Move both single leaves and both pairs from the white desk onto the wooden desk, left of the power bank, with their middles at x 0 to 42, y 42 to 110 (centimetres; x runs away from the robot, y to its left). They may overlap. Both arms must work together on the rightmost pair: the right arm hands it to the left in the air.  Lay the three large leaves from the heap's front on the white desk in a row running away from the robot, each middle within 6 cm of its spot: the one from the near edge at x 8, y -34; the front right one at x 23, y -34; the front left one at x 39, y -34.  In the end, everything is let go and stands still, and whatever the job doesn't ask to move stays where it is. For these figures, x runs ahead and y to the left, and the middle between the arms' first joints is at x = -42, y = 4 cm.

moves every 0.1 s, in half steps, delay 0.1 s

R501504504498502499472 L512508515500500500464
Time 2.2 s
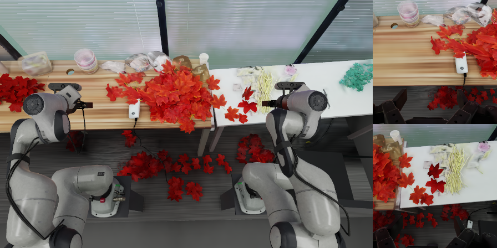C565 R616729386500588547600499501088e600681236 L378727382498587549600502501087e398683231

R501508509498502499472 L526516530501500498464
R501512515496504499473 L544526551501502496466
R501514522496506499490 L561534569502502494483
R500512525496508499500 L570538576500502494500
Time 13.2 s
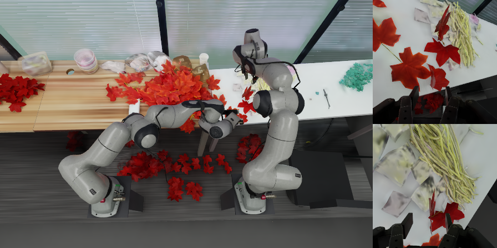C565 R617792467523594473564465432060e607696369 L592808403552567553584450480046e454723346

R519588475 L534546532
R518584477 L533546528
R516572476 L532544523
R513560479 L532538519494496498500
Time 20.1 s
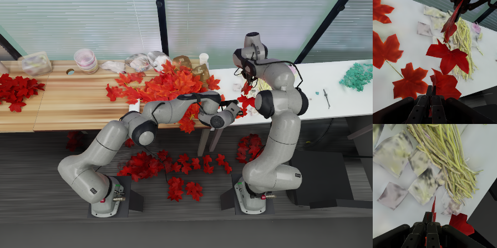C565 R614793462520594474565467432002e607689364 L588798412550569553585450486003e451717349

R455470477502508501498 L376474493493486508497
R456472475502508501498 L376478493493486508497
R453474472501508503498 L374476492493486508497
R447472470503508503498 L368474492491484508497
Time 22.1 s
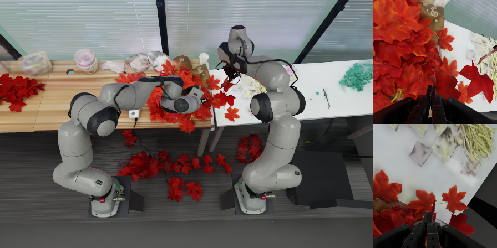C565 R578778456507597476561477424002e598681358 L529782419534579551589455511003e418675343

R459482472504508501498 L380490488493488508497
R456482473504508501498 L377492489493488508497
R454484472504510501498 L373492488493486508497
R448484472503510503498 L365494487493486508497
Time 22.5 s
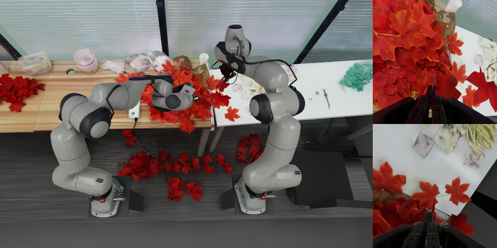C565 R570775454504597476560478423002e597680356 L517780421531581550589457515003e413670339

R460486474504510501498 L382496486493488508497
R458486473506510502498 L378496487493488508497
R454486474505510504498 L373498488493486508497
R447486474507510504498 L365498487493486508497
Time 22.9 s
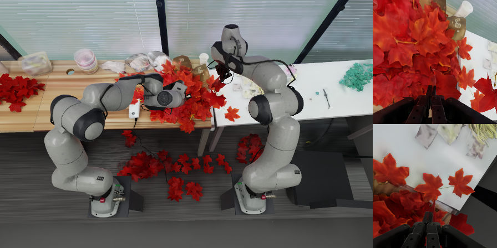C565 R563774452502597476558480421002e595679356 L505779423528583548589458519003e408666335

R459488478506510502498 L382500486496488507497
R457490477506510502498 L379498485496488507497
R453490476507510504498 L377500484494486506497
R447490476507512504498 L368500486493486508497
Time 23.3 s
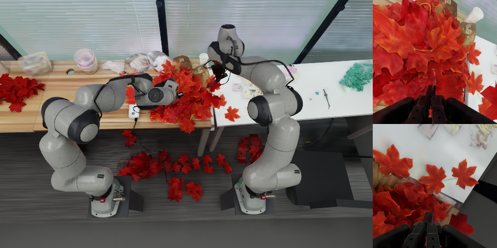C565 R555772451499597477557482420002e594678354 L493779425526584547589460523003e405664332

R459492478507510504498 L384500482495486509497
R459492478507510504498 L379500483495486509497
R455492477507510504498 L377500482494486506497
R449492477507512504498 L368500484493486508497
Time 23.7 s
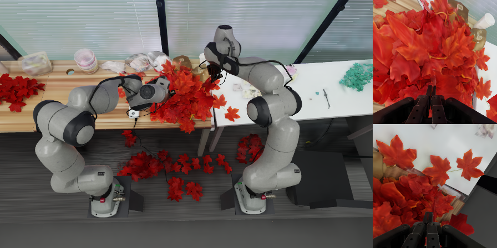C565 R548771450495597478555485418002e593677353 L481779427524586546588461527003e402661328

R459494478506510502498 L384502482496486507497
R457494477506512502498 L380502481495486509497
R455494477507512504498 L380502479495486509497
R449494477506512506498 L372502481495486509497
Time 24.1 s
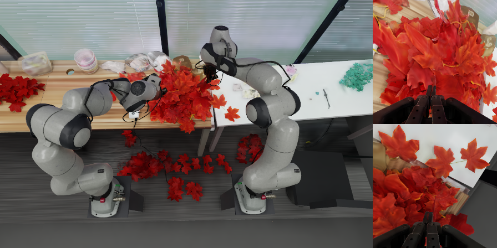C565 R540770448492598479553487416002e591676352 L469778429522587544587462531003e400659324

R461496479507510504498 L385504479497486509497
R459496478507512504498 L380504479497486509497
R455496477507512504498 L379506479495484509497
R447496474506514506498 L372506481493484508497
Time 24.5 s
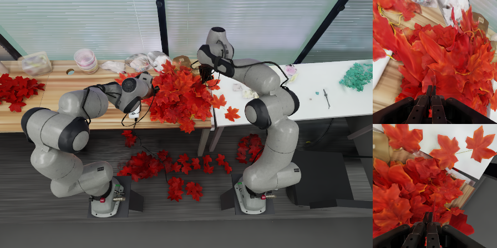C565 R533770447488597481551490414002e590676352 L457778431520588543587464535003e399658320

R459496476505512504498 L387506477495486509497
R459496476505512504498 L383508478494486511497
R457496477507512504498 L379510479492486510497
R449496477506512506498 L368510479490484511497
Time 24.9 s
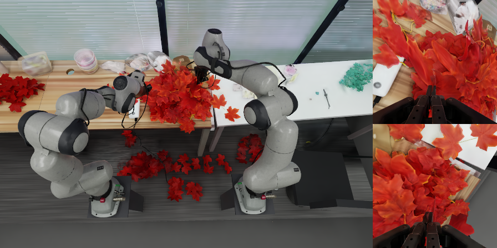C565 R525770445484597483548492413002e588676351 L446778433518589543586464537003e399657317

R461496477507512504498 L384510476491486509497
R459496476505512504498 L384512476491484509497
R458496475507512504498 L382514475491484509497
R451496475506514506498 L373516475491484509497
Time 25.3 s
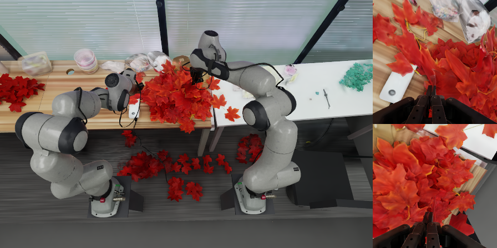C565 R517769444480597484545495411002e587675350 L433779436515590542585467541003e397657317

R461496477505512504498 L391514472491486508497
R461496477505512504498 L391516474492486506497
R457496477505512504498 L391520474490486505497
R451496477506514506498 L384524476490484505497
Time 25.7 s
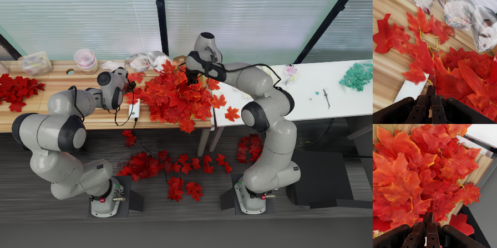C565 R510769442477596486543497410002e585675349 L420779438511590542584469545003e396657317

R461496479507512504498 L401524475490486505497
R459498478506512506498 L404530479491486503497
R457498477504512506498 L403536482491488503497
R451496477504512506498 L395542486489488503497
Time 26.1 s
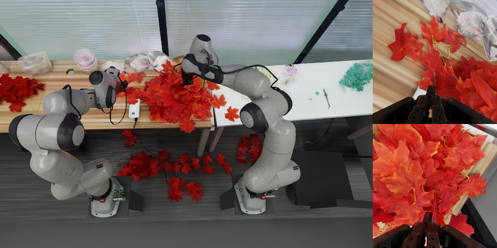C565 R502769441474596489540500408002e583675349 L408780439508591541582470549003e394657318

R463496479505512504498 L410540487491490503497
R458498480504512506498 L410542493491488501497
R454500480506512506498 L410544499491488501497
R447500480506512508498 L401546505493488502497
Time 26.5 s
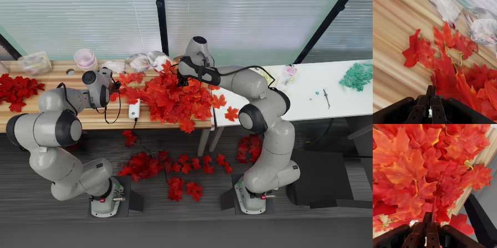C565 R495768439471595491537502407002e582675348 L396784440505591540580472553003e390658320

R458500482504512506498 L415540501494490500497
R456500481504512506498 L415544503496488501497
R453502484504512508498 L412546505496488501497
R444502484504514508498 L405548508496488501497
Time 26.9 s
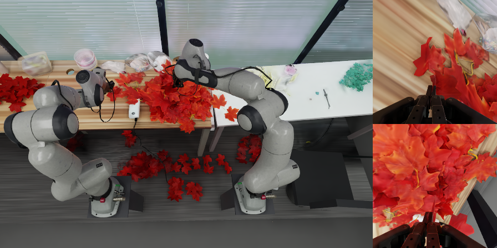C565 R487768437468594493533505406002e580675347 L385788443503592539578473556003e386660325

R454504485504512508498 L421542503496488501497
R453506484504512508498 L418544505497488501497
R450504486504512508498 L414546505497488501497
R444504486504512508498 L405548506497488501497
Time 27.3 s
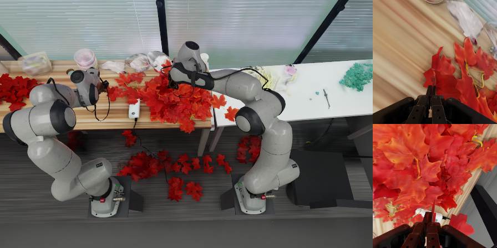C565 R480768436464593496530507405002e578676347 L374792446501592539576474559003e381663330

R454502487504510508498 L421542503496488501497
R449502487504510508498 L418544505496490501497
R447500489503512509498 L416546506497490501497
R439500488503514509498 L407548507497488501497
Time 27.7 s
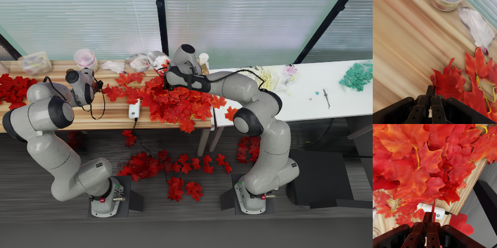C565 R473768434462592498527509404002e575676346 L363797449499592539574474563003e377666335

R448500491503512509498 L422542501497490501497
R444498490503512509498 L417544502497490501497
R443498494503512509498 L417544504497490501497
R441496493503512509498 L414542505497490501497
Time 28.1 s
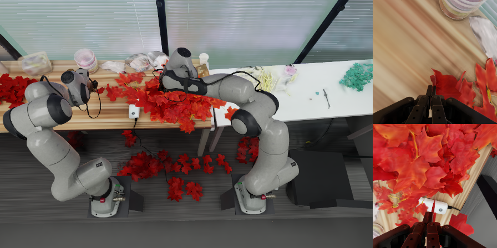C565 R466768432459591501523511403002e573677346 L352801452497592539571475565003e372671339

R449496496503510509498 L428536501497492501497
R452496499504510508498 L444542496497492501497
R456496500504510508498 L458546492498494499497
R460496501504510508498 L468548489498494499497
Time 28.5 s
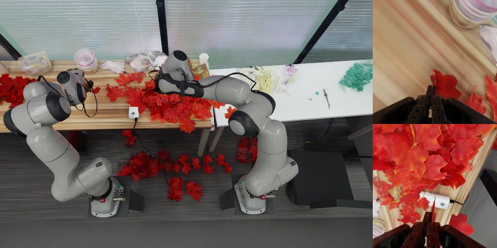C565 R459768430456590503520512403002e570679346 L344806454495592539569475567003e368675343

R463498503504508508498 L471544486
R472498503503508505498 L475540485
R477498505503508505498 L478534482
R481496506503508503498 L481530481
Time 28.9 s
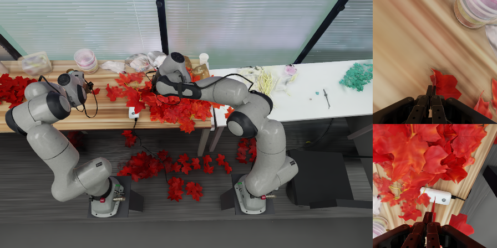C565 R454768429454589504518513403002e569680346 L342811455496592539569474568003e366678346

R483496507503506503498 L484528480
R484496505503506503498 L484528480
R485498506503506503498 L485526480
R487498506503506503498 L485522480
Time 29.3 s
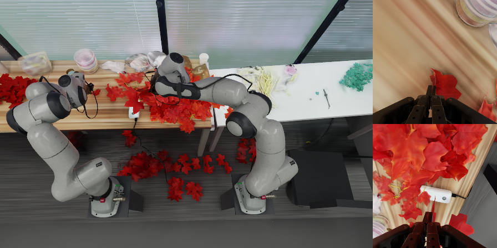C565 R453768429454589504517514402002e568680346 L341814455496592540568474568003e365680347

R491498508503506503498 L485516480
R491498508503506503498 L485516480
R493498508503506503498 L485516480
R494498504 L485516480
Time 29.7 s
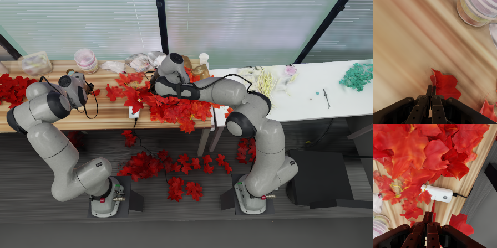C565 R452768429453588505516514402002e568680346 L341814455496592540569474568003e365680347

L487516481
L491514482
L493514483
R504502499 L495514484
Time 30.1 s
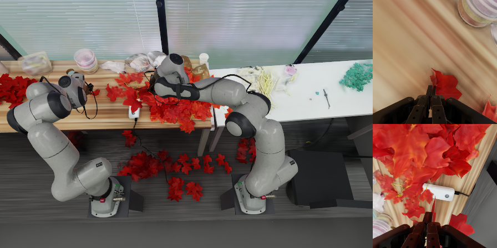C565 R451767430452587506514515402002e568680346 L340815455495592540569475568003e365680347

R504502499 L495514484
R504502499 L495514484
R504502499 L495514484
R504502499 L495514484
L495514484
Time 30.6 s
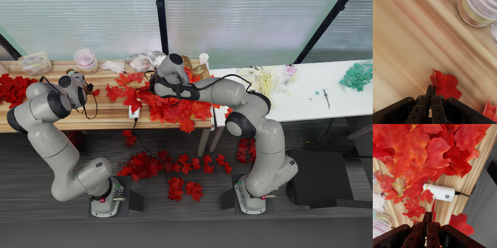C565 R451767430452588507514515402002e568680346 L340815455495592540569475568003e365680347

L495514484
L495514484
L495514484
L495514484496496499527
L495512484496496499527
L495512484496496499526
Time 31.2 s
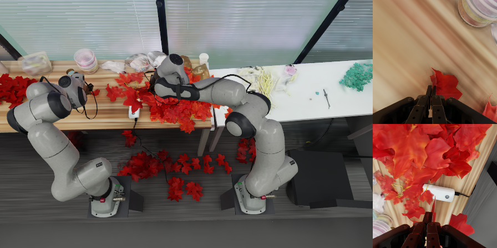C565 R451768430452588507514515402002e568680346 L340815454494592539569475568010e365680348

L505504491498498499513
L514490503
L515482507
L511480506
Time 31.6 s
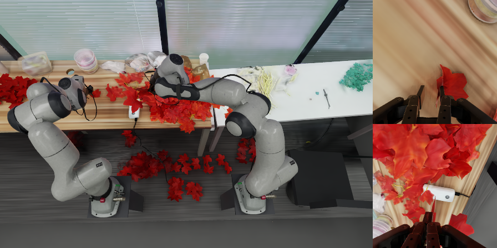C565 R451768430452588507514515402002e568680346 L338819452494593537568476569029e365682348

L505480504
L501482503
L501486498
L501492496
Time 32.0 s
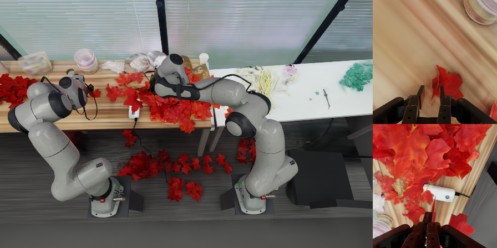C565 R451768430452588507514515402002e568680346 L339817453494592538568476569029e365681348

L503478491
L505460485
L512420477498504499500
L515386467498508499500
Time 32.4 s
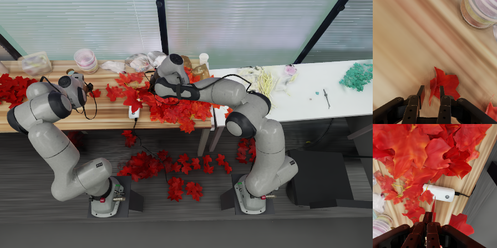C565 R451768430452588507514515402002e568680346 L339813454493592539568475569029e366679346

L535376459499522502522
L551380449501536504522
L564406446502546507520
L570430447504552508507
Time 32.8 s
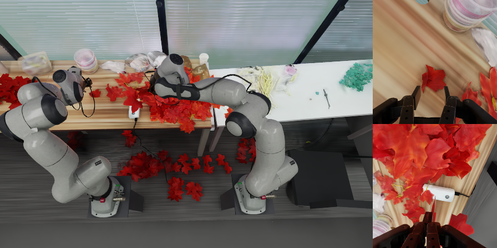C565 R451768430452588507514515402002e568680346 L345795452496591542576475561048e369669336

L571446452505554510500
L569452458505554510500
L567450463505554510500
L566446467507554511500
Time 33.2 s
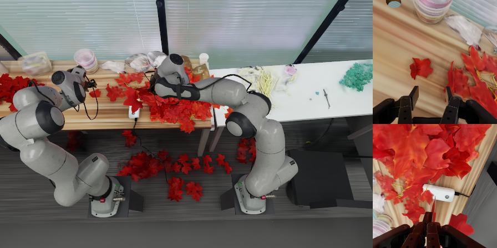C565 R451767430452588507514515402002e568680346 L357786446504589545590478537051e373663325

L564440466507554511500
L564438466507554511500
L564436466509552511500
L563434468508552513500
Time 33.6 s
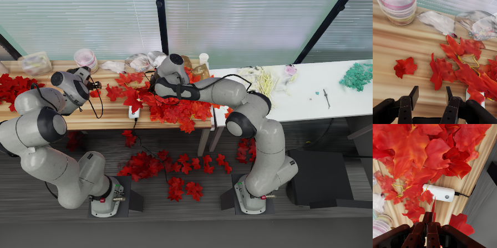C565 R451768430452588507514515402002e568680346 L368779442514588546597480510051e380659318

L564430473510552516500
L565426475511552516500
L566422480514554515500
L570420481514554515500
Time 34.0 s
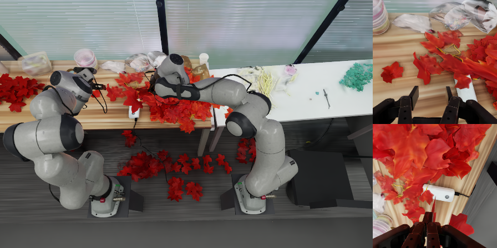C565 R451768430452588507514515402003e568680346 L378772437521587543597484483051e396656312

L573418484515554513500
L575418485516554509500
L578418486516556508500
L580418487519556506500
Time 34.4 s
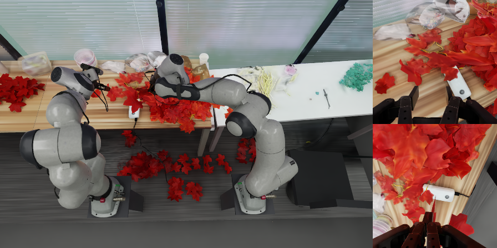C565 R451768430452588507514515402003e568680346 L388764433526588539590492458051e410656305

L582416487519556506500
L583414490519556506500
L585412490520558504500
L587410491518558504500
